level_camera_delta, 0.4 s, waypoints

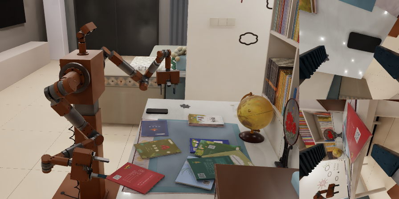R -218 841 1319, 98 18 -3, -18 98 1, 84. L 129 724 2134, 1 100 0, -99 1 -15, 88. Base. Head 0 52. Camera 877, 0 34 94, 100 0 0

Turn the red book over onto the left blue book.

R521511501500501499498 L500500500500500500499 E500499
